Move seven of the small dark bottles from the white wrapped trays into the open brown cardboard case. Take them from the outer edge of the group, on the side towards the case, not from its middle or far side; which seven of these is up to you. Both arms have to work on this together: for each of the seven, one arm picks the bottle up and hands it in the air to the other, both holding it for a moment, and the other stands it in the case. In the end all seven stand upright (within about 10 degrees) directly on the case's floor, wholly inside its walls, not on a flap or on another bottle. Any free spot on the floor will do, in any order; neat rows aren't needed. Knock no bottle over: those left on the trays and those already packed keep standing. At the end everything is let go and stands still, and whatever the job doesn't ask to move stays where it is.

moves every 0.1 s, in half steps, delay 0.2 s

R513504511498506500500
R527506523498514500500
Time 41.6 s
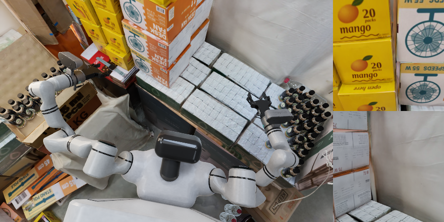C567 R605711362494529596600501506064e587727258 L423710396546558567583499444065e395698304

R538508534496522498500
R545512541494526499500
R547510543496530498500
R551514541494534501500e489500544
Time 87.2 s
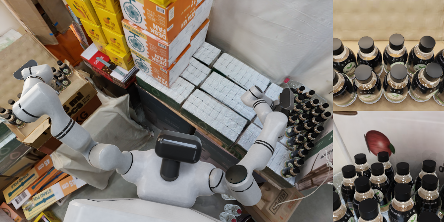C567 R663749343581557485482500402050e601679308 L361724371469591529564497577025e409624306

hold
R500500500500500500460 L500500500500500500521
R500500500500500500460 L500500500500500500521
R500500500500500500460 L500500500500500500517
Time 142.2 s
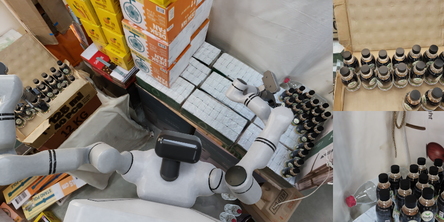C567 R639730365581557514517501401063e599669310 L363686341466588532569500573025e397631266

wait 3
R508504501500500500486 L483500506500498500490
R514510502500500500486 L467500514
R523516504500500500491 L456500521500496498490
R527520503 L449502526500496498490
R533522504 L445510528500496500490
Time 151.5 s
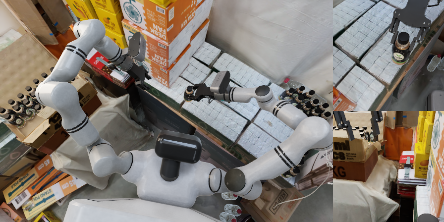C567 R523705361426558535544500590041e604633290 L483685361547588498495501400044e428617312

R437484491500482500490 L558522496498522500500
R455488495502488500490 L538514498498514500500
R466490498502494500490 L530514497498510500500
R470490503500496500490 L528516497500510498500
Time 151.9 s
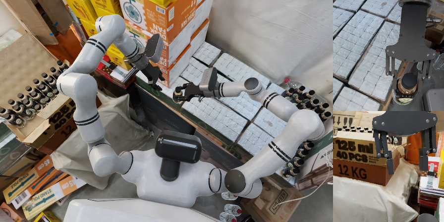C567 R511703359422558525530500595041e599634296 L495688360546588490478500402044e437620320

R474490505 L528516497500508498500
R478494502500496502490 L522514500
R484494502 L516508500500504500500
R488494503 L512508499
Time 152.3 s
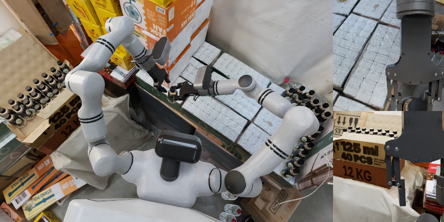C567 R506701359422558522528500596041e597633298 L500691360545588487473500404044e441621323

R490494503 L510510497
R492494503 L510510497
R492494505 L512508499
R492494505 L512508499
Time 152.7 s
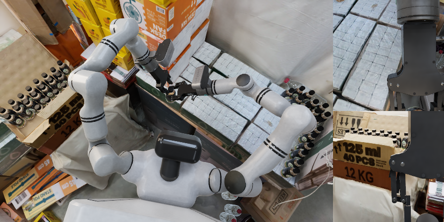C567 R504701358421558521526501596041e595634300 L503693359544589486471500404044e443622324

R494496505 L508504497
R496496504 L504500498
R498496502
R498494504 L502498502
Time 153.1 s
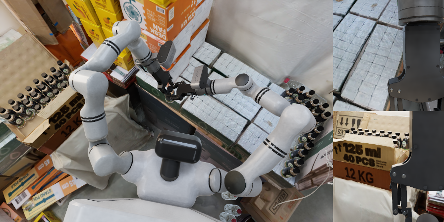C567 R503701359421558521526501597041e595634300 L504695359544589486471500404044e443622324

R498494504 L502498502
R498496502 L502498502
R498496502 L502498502
R498496502 L502498502
R498496502
R498496502
R498496502
R498496502
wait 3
L500500500500502500460
L500500500500502500460
L500500498500500500470
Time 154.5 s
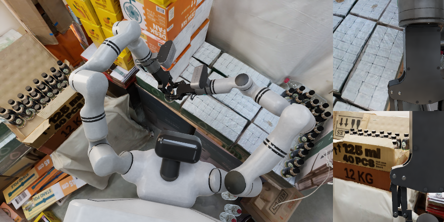C567 R503701359421557521527500596041e595634300 L504694359545588486471500404038e443622324

L500500500500500500476
L500500500500500500476
L500500500500500500476
hold
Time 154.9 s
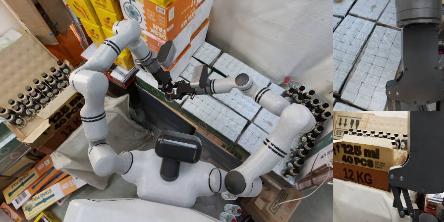C567 R503701359421557522527500596041e595634300 L505694359545588486470500405025e443622324

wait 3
R502500498500500500524
R502500498500500500524
R520502496500500500521 L482498504500498500490
R540504496502502498505 L464498504500496500490
R558508500500508498500 L444496504500488500490
R568510500500512498500 L434494501500482500490
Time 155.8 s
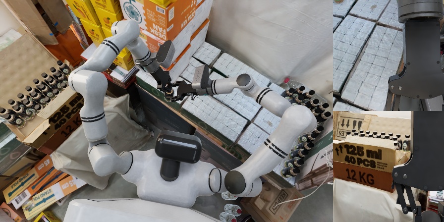C567 R504700358421557521526500597063e596634299 L503694359545588486471500404025e441622323

R575512508500516498500 L429492498502476500490
R576512512500520500500 L431490494502472500490
R574514516500524500500 L433486491502472498490
R573516520500526498500 L433488491502470498490
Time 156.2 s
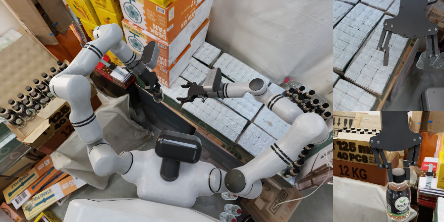C567 R517701358423557527533500594063e602633292 L489695358546589492484499401025e431619317

R573518524500528498500 L432490489502468500490
R573518526500530498500 L432488487502468500490
R574518528500534498500 L434488487502468498490
R572518530500534498500 L434488485504468498490
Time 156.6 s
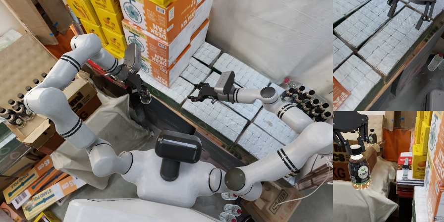C567 R528703360427557538547500588063e606633285 L476694356546589501504499400025e420617306

R572520528500534498500e517506472 L434490485504466500490
R573520526500532500500e515508472 L434490485504466500490
R575522522502532498500 L434490483502468500490
R575520522500534498500 L435490481502466498490
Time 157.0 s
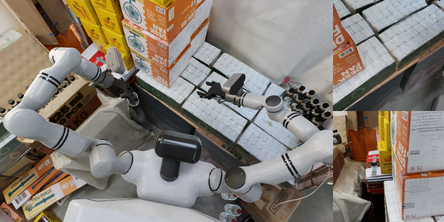C567 R541705366438557554566501575063e609632278 L462692353544589513530499404025e407621293

R573518520500532498500 L435492481502466498490
R575518520500532498500 L433492479502466500490
R574520516498530500500 L431492480502464500490
R576520516500530500500 L429496478502462500490
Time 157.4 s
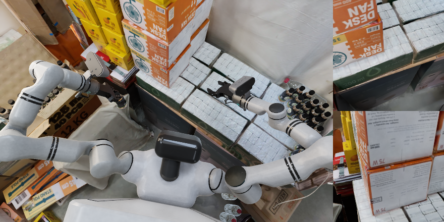C567 R557709371453557568582500557063e611633274 L447691349539589525556499417025e395632281

R576520514500530498500 L429498478500462500490
R578524509498532498500 L431496478500462500490
R576520512498530498500 L431496478500462500490
R575520508498530498500 L429498478500462500490
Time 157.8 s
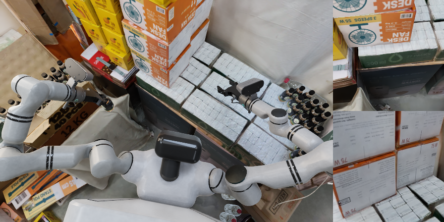C567 R570712374468557576592500539063e613635271 L433689344531588536576500435025e391640272

R573520506500530498500 L429498478500462500490
R573522504498532500500 L429498476500462500490e499526470
R576526500498534500500 L429498478500460500490e499524474
R572522500500532498500e516528498 L431496480500462500490
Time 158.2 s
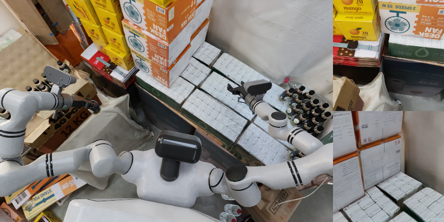C567 R583714376482556581598500521063e614637270 L421689340521588542589500455025e390645264

R572524496498532498500e516530500 L429494480500462500490
R575530490496536500500 L429496480500460500490
R573526490498536498500 L430496482500460500490
R570524492498534498500 L428496482500462500490
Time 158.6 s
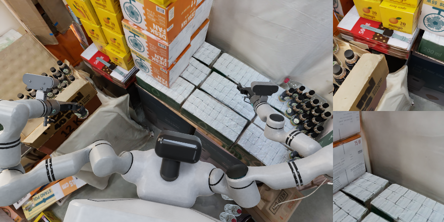C567 R599717377504557582600500495063e617642270 L405688336507588546599500486025e391648258

R570522492498534498500 L428496482500462500490
R571522490500536500500 L428498484500460500490
R569522488500536500500 L428498486500460500490
R569522488498536498500 L428496488500460500490
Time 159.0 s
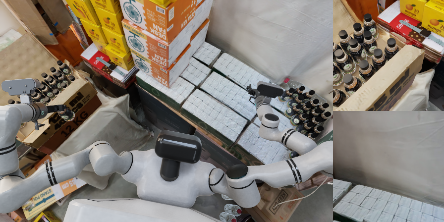C567 R613721375525557578595501470063e618646274 L390687332494588547599500514025e393648254

R569522488498538498500e503542530 L428496488498460500490
R569522486500538498500e503544530 L429496492498462500490
R568528482498538500500 L427498496500462502490e498488514
R562524483498534500500 L433498497500466502490e496490517
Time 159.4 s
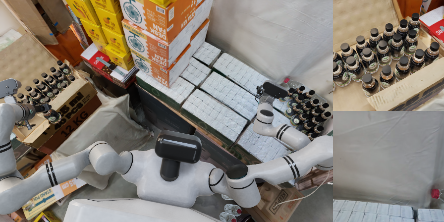C567 R627724374544557569584501446063e618652279 L375686330481588543591499542025e394645253

R537514490498522498500 L460496500500480500490
R529512489498516498500 L468496506500484500490
R529510491500516498500 L464498506500482500490
R533510488498516498500 L466498504500482502490
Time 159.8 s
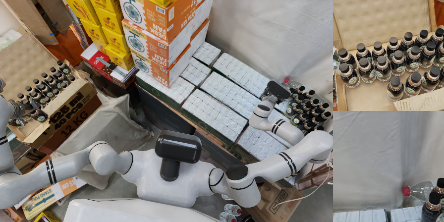C567 R637728371557557559571501430063e618657285 L364686329473588538580499560025e394643256

R525510491498512498500 L472500503500486502490
R517506494500508498500e500516504 L482500502498492500490
R515506494498508498500 L486498502498494500490
R519508492498510498500 L488498501500494500490
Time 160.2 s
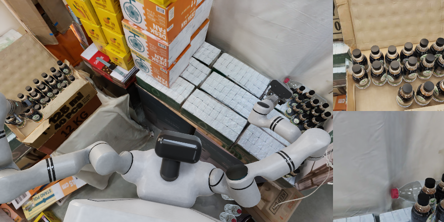C567 R642729370562557553565501424063e617659287 L358686330469588535573500568025e394641258

R519506492500510498500 L486500502500492500490
R519506492500510500500 L484500504500492500490
R521506492498510498500 L484498504500494502490
R515504492498508498500 L488498503500494502490
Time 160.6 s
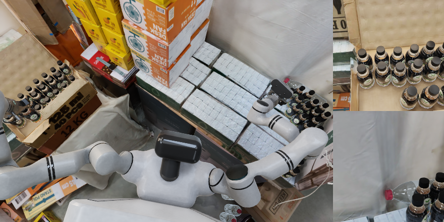C567 R644730370565557550560501420063e617661288 L356686330467589533570500571025e394640260

R507504493 L494500503
R505502493 L498500500
R506502495
R506502495
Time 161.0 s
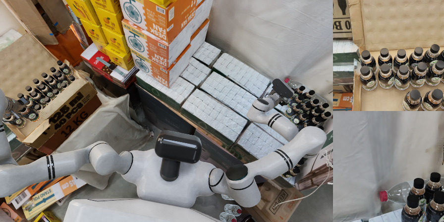C567 R646730369567557547557501418063e616662289 L354686331466588532568500573025e394639261

R506502495
R506502495
R506502495
R506502495
R506502495
R504500498
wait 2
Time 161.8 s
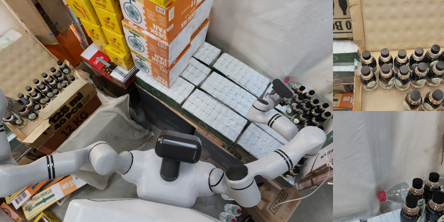C567 R646731369567557547557500418063e616662290 L354686331466588532568500573025e394639261

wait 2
R508506503500500500486 L485500506
R513510507500500500486 L469500513
R517518512500500500491 L455498525502496500490
R520520516 L445500530
R522524518 L443508533500498500490
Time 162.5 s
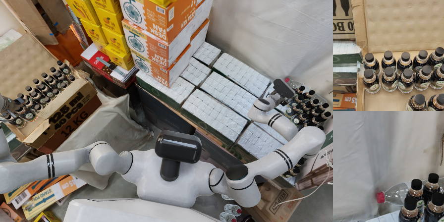C567 R649732370568557546556500417051e616663290 L349686332465588531567500574025e394638263

R524526519 L445516532500496500490
R524528519 L459532531
R524528519 L469544526502500498490
R525528521 L484556516
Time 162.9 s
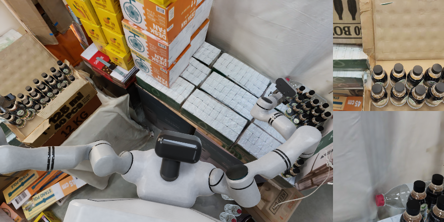C567 R654736373568557546556500417050e616667291 L337690336464589529564501577025e393636271

R525528521 L494558515504500498490
R524528519 L501566508502500496490
R524528519 L500568502502500496490
R524526519 L502564504e485538488
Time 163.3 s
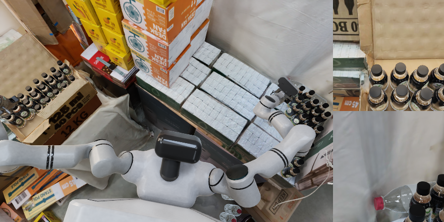C567 R660741378568557546556500417050e614671293 L333702339466589529564499577025e391638273

R518524520 L502560502502500496490
R510518515 L502540504
R503514512e496518502 L501532506
R505510509 L500530504
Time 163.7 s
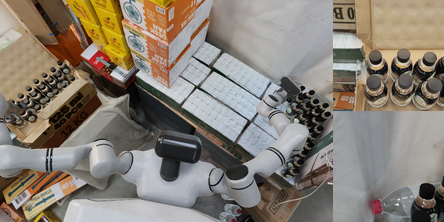C567 R666745381568557546556499417050e613675296 L334714338468590529564498577025e389644271

R505510506 L502530500
R505508506 L500524504500502498490
R503508506 L500518504
R501506506 L500512504
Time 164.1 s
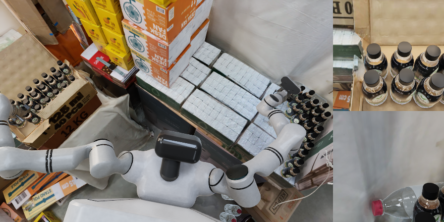C567 R668747382568557546556500417050e611678297 L334721339469590529564497577025e388647270

R501506508 L500514502
R503506508 L500516502
R501506506 L500514502
R499504506 L500512502
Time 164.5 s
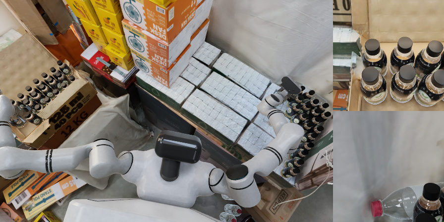C567 R669748383568557546556500417050e611679297 L334724339469591529564497576025e387649270

R498502504 L500506502
R498502502 L502504502
L502504502
hold
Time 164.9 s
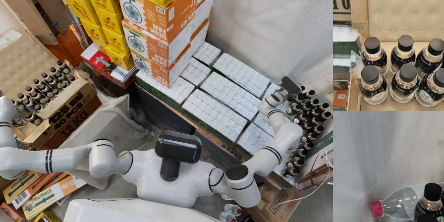C567 R669749384568557546556500417050e610680298 L334725339469590530564497576025e387650270

hold
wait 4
R498500502500498500460 L502502500500498498521
R498500502500498500460 L502502500500498498521
R500500500500500500460 L504502500500500498518
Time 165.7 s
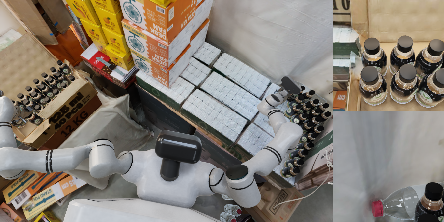C567 R669749384568557546557500418046e610680298 L334725339469590530564497576026e387650270

R500500500500500500460
R500500500500500500460
hold
hold
